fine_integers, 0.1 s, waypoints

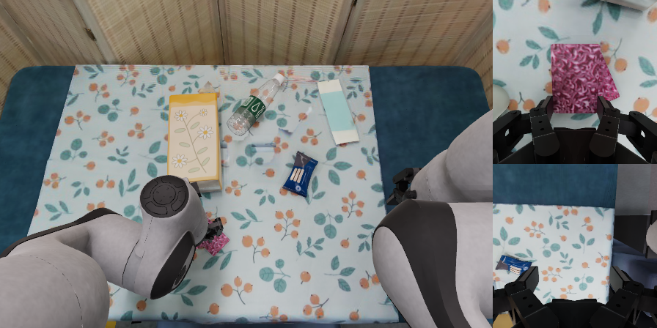R 330 -253 302, -2 0 -100, -100 1 2, 85. L 360 113 67, 0 1 -100, 32 -95 -1, 53. Camera 201 -12 870, 40 1 -92, -1 -100 -1
33006,-25282,30239,21982,-22260,-139,8496,35952,11266,6692,-30912,-5148,57,5256

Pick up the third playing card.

33209,-24884,29839,21982,-22260,-138,7800,34437,9277,8192,-31045,4882,-2,3542
